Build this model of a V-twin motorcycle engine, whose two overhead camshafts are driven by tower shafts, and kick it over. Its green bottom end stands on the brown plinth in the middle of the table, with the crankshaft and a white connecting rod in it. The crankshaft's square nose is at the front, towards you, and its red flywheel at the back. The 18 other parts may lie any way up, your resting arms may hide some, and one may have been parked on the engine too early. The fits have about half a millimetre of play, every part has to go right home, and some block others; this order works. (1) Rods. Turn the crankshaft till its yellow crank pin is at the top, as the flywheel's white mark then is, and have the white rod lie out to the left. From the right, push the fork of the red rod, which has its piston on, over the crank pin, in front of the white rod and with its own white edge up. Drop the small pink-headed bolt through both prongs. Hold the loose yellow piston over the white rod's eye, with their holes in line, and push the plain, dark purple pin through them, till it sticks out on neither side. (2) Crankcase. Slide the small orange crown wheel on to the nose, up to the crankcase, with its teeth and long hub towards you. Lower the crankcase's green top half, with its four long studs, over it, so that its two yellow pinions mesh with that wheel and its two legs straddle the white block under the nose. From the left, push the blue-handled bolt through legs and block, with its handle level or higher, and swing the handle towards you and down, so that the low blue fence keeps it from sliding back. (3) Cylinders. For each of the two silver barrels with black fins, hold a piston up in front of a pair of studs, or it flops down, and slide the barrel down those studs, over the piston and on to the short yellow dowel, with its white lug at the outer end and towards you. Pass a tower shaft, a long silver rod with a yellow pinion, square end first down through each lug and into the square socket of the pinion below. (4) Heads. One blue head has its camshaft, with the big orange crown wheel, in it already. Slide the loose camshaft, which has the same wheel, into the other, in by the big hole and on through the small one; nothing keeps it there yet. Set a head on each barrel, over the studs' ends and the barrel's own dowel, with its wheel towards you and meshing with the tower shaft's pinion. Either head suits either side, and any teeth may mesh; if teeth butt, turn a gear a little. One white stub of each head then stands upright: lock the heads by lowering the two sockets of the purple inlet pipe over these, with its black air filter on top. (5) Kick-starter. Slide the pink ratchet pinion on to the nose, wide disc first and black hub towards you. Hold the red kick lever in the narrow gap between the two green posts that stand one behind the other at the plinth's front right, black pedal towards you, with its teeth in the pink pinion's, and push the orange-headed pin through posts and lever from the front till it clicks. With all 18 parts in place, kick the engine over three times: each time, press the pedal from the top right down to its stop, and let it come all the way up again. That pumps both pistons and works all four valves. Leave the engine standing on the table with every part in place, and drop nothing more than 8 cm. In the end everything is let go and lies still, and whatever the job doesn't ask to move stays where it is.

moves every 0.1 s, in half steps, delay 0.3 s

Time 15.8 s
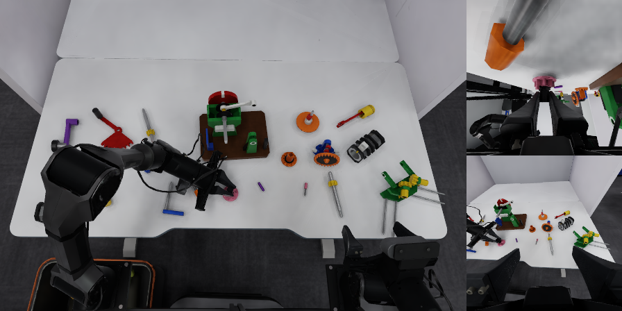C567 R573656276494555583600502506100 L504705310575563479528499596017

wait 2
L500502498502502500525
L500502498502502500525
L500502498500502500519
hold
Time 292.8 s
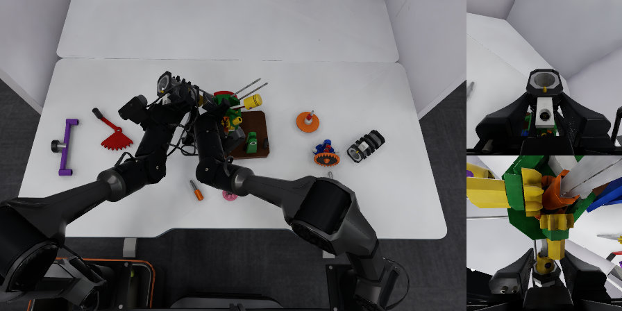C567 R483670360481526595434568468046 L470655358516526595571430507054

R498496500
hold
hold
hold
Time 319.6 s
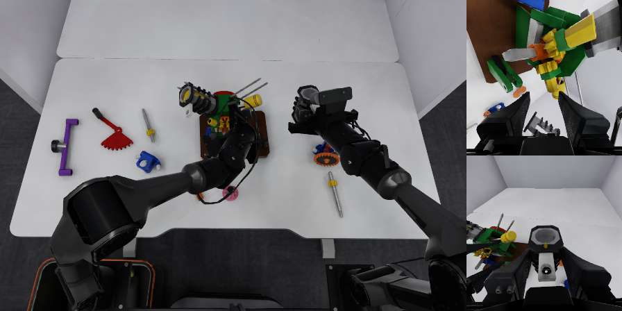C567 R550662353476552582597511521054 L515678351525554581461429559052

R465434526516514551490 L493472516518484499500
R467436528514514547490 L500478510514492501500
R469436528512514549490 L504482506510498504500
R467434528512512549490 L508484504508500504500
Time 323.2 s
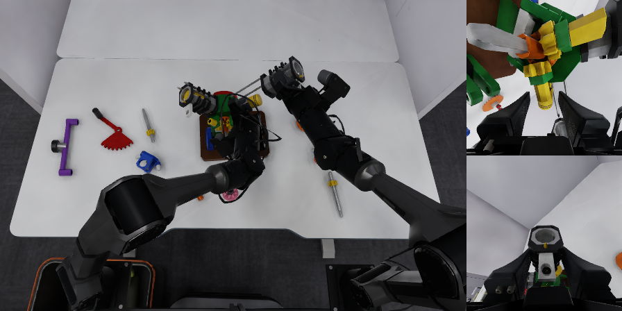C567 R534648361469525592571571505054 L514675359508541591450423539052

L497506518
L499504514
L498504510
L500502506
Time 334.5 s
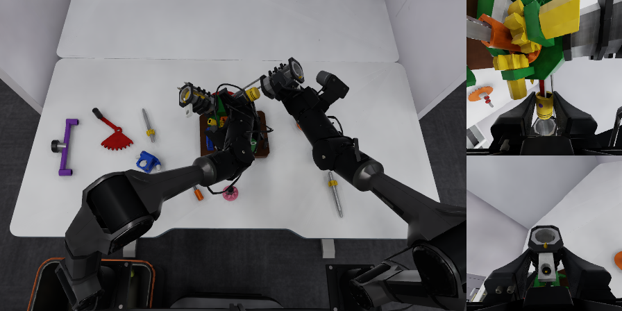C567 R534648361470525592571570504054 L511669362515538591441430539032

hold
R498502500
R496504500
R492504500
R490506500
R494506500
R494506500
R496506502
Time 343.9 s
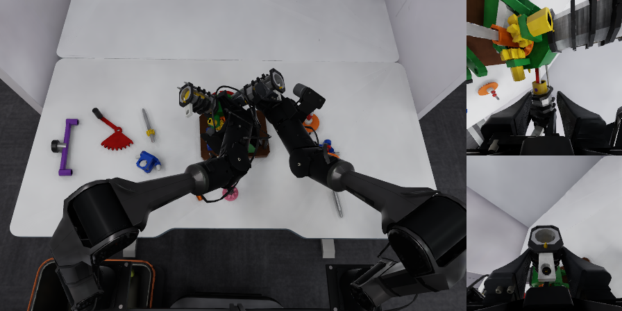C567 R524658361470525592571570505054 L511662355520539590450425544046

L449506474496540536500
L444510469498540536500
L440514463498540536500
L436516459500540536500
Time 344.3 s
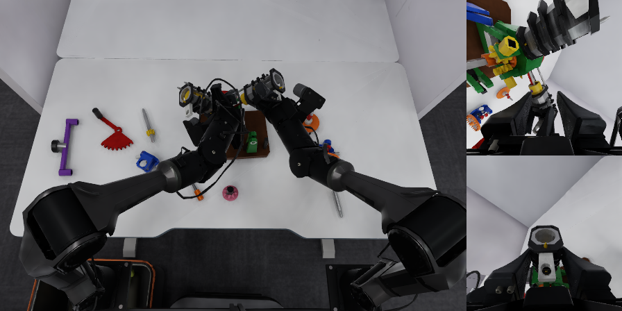C567 R524658361470525592571570505054 L503659354531544584474419553046

L436518457502538536500
L434518459504538538500
L432518461508536538500
L432518465510534540513
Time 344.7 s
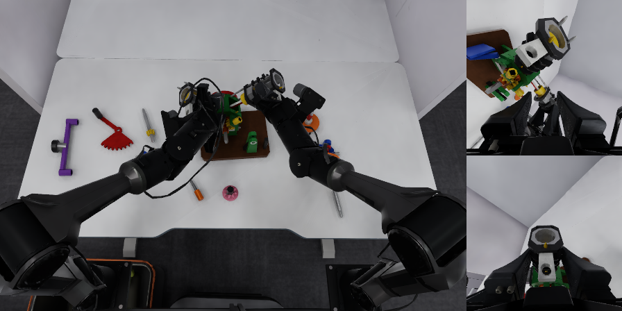C567 R524658361470525592571570505054 L493658349539550577500416554046

L432516469512532539514
L433514477514530539507
L433514483516528537500
L433510489518528539500
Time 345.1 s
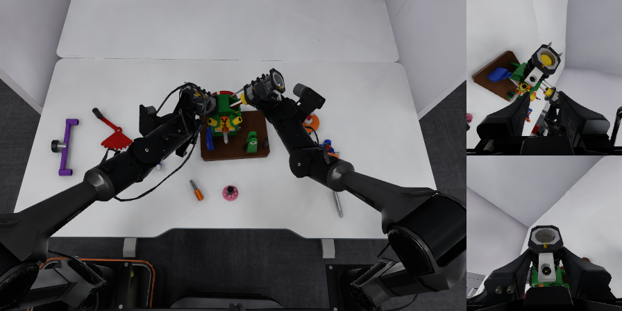C567 R524658361470525592571570505054 L483657345543553574526415546059

L432508493522528539500
L434504495522528537500
L436500497524526535500
L444494495524526533500
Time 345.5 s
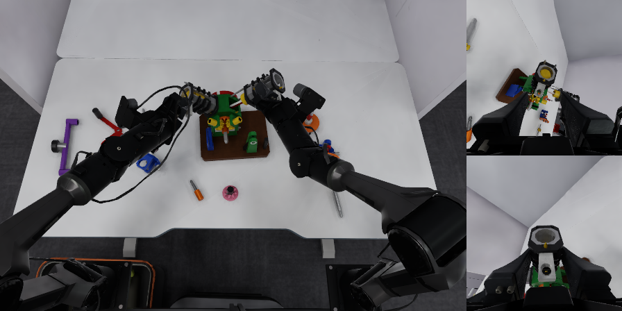C567 R524658361470525592571570505054 L471655345541554574550419530059

L447492491524528535500
L453490486524528531500
L457490480524530531500
L467494472524534531500
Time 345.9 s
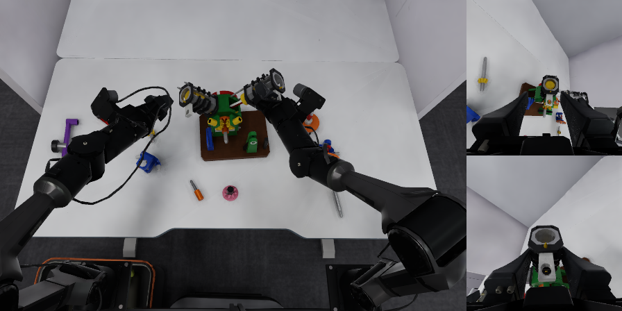C567 R524658361470525592571570505054 L460652347540550577568428511059

L472494465523534529500
L482500457523536527500
L488504453521538527500
L495512448519538527500
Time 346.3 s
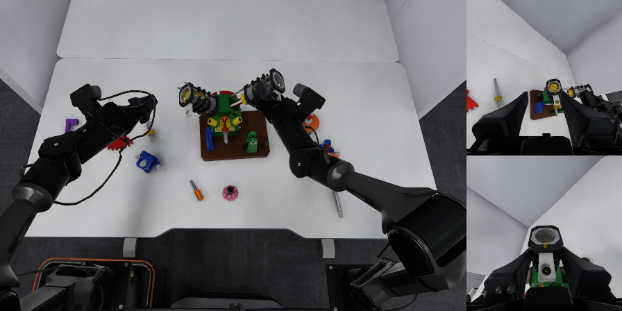C567 R524658361470525592571570505054 L453648345544545578580441489059

L499514446517538527500
L503520444515538527500
L505524446515536527500
L504528450515534529500
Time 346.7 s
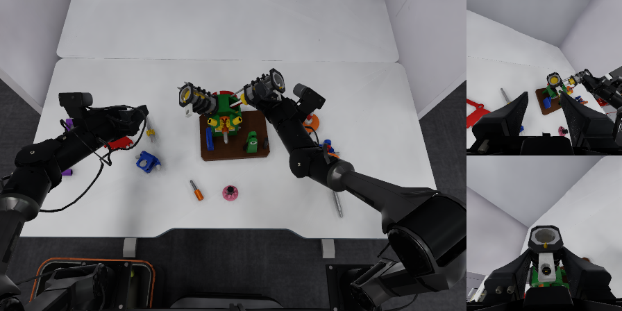C567 R524658361470525592571570505054 L450647339551543574584459466059

L504528454513532527500
L504524466509522518500
L505522470507518516500
L505520472507516514500
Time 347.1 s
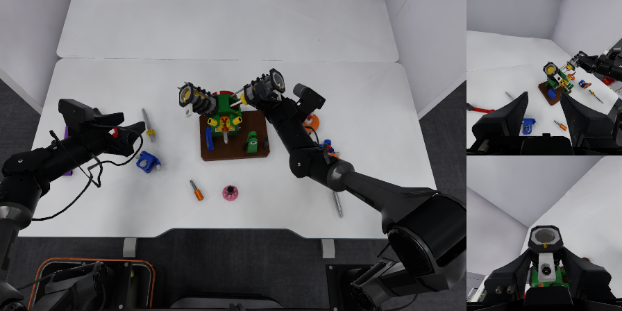C567 R524658361470525592571570505054 L449649332556545569582479447059

L505520470507516516500
L505518474505514512500
L507518474504514510500
L507518472504514508500
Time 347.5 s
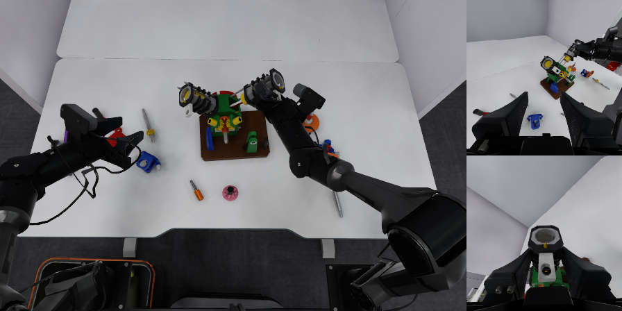C567 R524658361470525592571570505054 L448651330557547568579492439059

L509518474504512506500
L509516478500508502500
L509514484
L509512486496504496500
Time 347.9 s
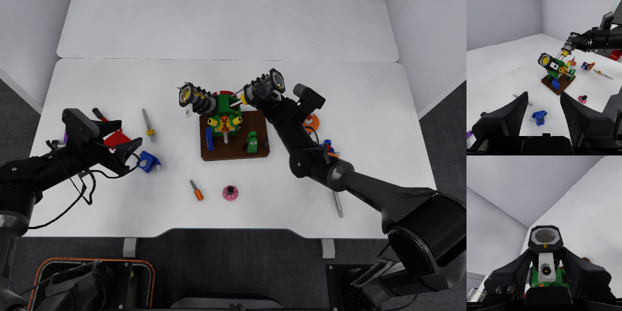C567 R524658361470525592571570505054 L448652327557548567575501434059

L509512488496502494500
L509512488494502494500
L508508490496502496500
L506502494
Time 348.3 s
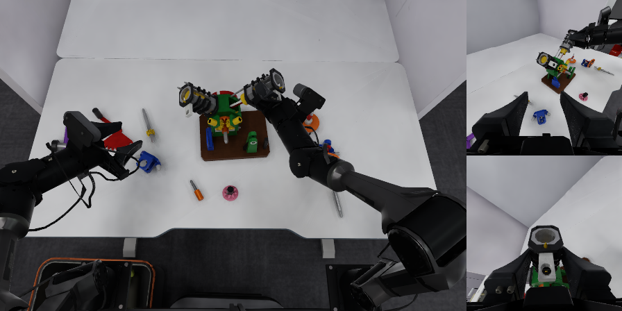C567 R524658361470525592571570505054 L448652326557548566574503433059

L502502498
hold
hold
R496502500
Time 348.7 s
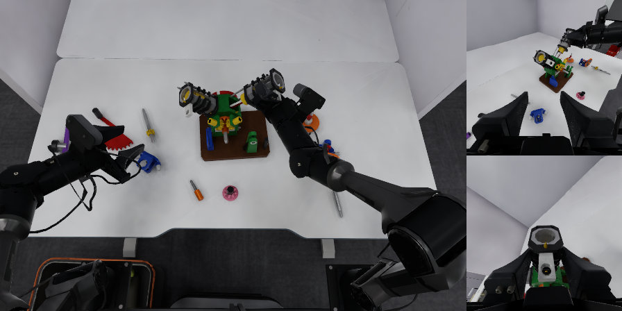C567 R524658361470525592571570505054 L449653325559549565574501432059

R494504500
R490508500498500500490
R486512501
R482516499
R480518499
R478520499
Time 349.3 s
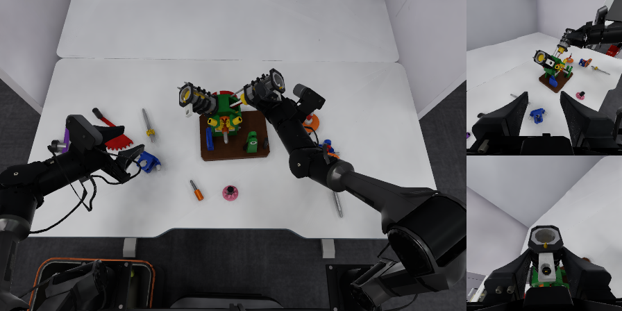C567 R524658361470524592571570505054 L449653325559549565574501432059

R478520499
R478520499
R476520499
R478520499
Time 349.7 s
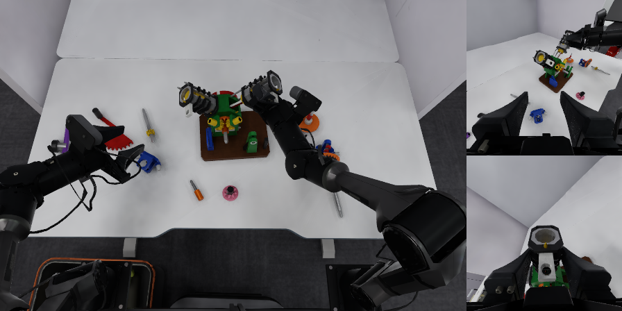C567 R522660360471524593571570505054 L449653325559548565574501432059

R478520499
R480516501
R482514501
R484514501
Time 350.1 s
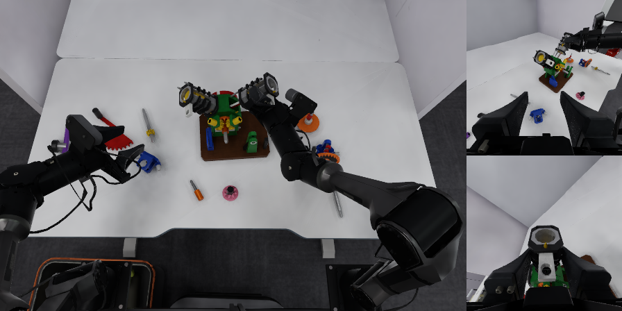C567 R521662360471524593571570505054 L449653325559548565574501432059

R484512501
R486512501
R486512501
R484514501
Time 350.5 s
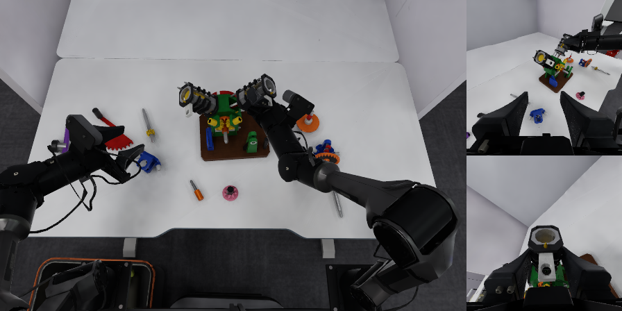C567 R519663360470524592571570505054 L449653325559549565574501432059

R484514501
R484514501
R484514501
R484514501
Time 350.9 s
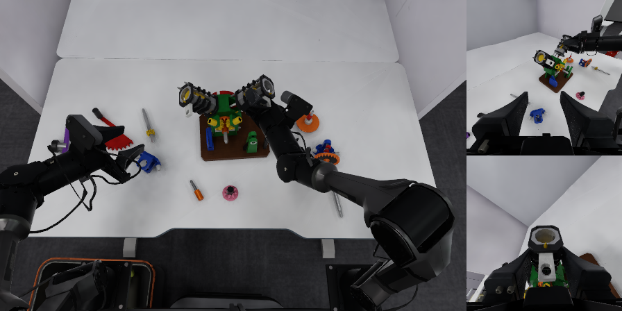C567 R519664360470524592572570505054 L449653325559549565574501432059

R484514501
R486512501
R484514499
R482514499
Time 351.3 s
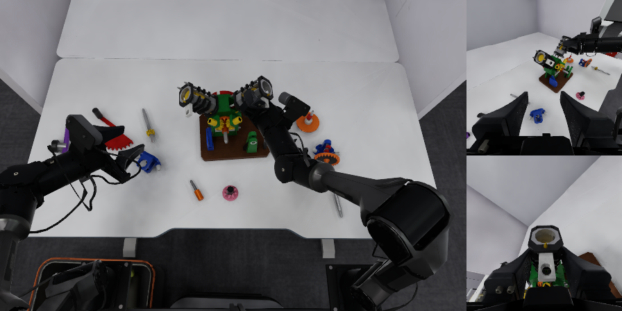C567 R518664360471524593572570505054 L449653325559549565574501432059

R482516499
R480518499
R480518499
R500500500500500500490
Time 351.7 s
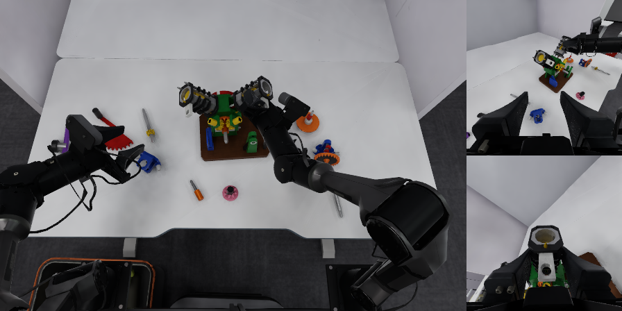C567 R518664360471524593571570505054 L449653325559549565574501432059

hold
hold
hold
R496506500
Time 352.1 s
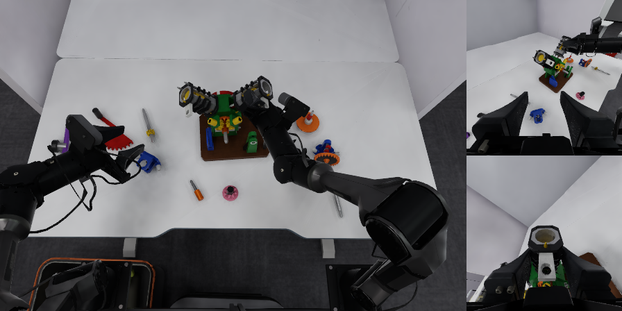C567 R518664360471523593571570505054 L449653325559549565574501432059

R494508500496498500490
R492508500
R490510498
R490512498
R488514499
R486514499
R486516499
R484516499
R484518499
R482520499
R480520499
R478522499
R478524499
R500500500500500500490
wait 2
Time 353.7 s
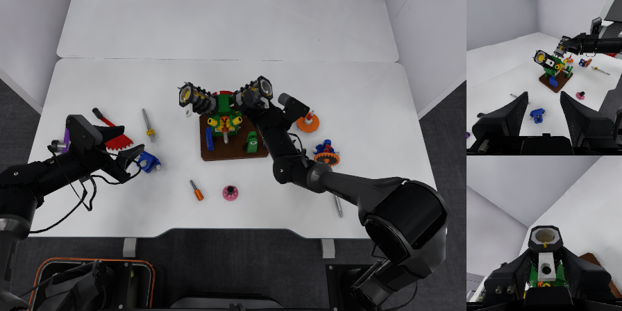C567 R518664360472523593571570505054 L449653325559549565574501432059

R498504500
R500500500
R502498500
R504496500
R504492500
R506490502
R508488502496496500490
R510488502496496500490
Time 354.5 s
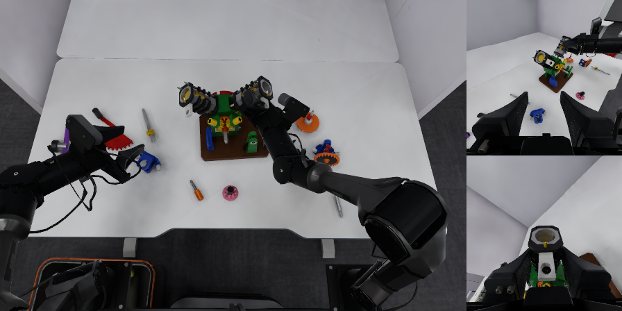C567 R518664360472523593571570505054 L449653325559549565574501432059

R510488502
R506490500
R504492500
R504492500
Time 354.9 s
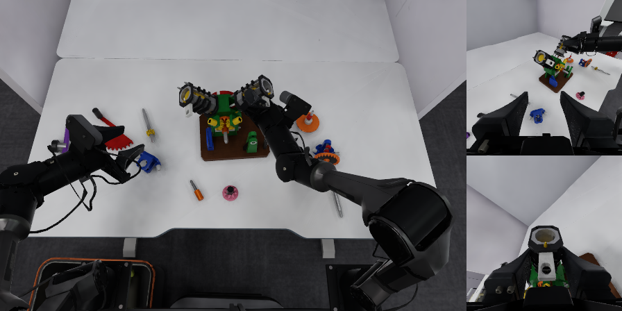C567 R518664361470525592572570505054 L449653325559549565574501432059

R504492500
R504492500
R504492500
R504492500
R504492500
R506492500
R510492502
R508492502
R508492500
R508492500
R508492500
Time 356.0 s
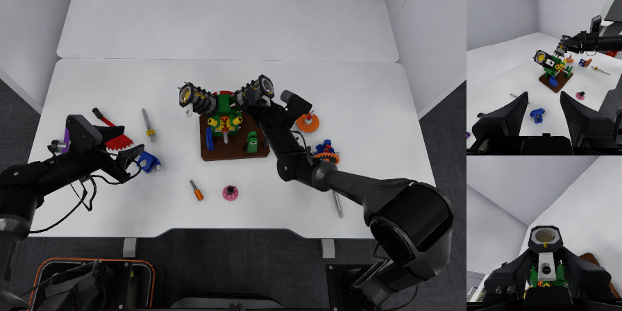C567 R519664361469525592571570505054 L449653325559549565574501432059

R508492500
R508492500
R508492500
R508492500
R506494500
R504494500
R502496498
R500498498
R498500498
R496500498502502500490
R496500498
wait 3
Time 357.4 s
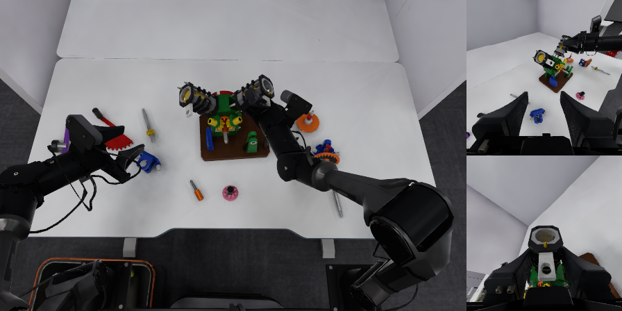C567 R519664361470525592571570505054 L449653325559549565574501432059

hold
hold
hold
hold
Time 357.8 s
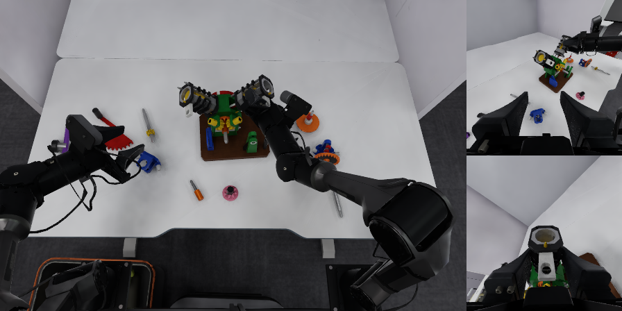C567 R518664360470524592571570505054 L449653325559549565574501432059

hold
R496502500
R494502500
R494502500
